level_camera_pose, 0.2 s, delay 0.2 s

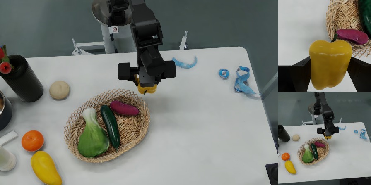R 35 839 470, 6 97 -22, -100 6 -3, 53. Camera 968, 1 89 46, 100 -1 0
R509710368506597478400506497053

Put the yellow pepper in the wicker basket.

R502712348518594471411503454013
